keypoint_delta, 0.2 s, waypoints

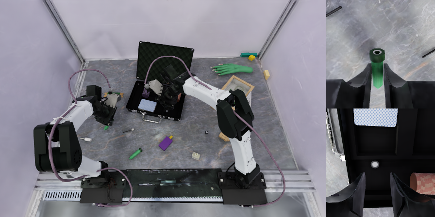R -5 790 473, -47 87 12, 26 0 96, 37. L -299 817 390, 15 95 29, 89 0 -46, 16. Camera 859, -2 87 50, 100 3 0

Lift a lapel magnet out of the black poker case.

R499504494498500496501500505 L500500500486500507514500493
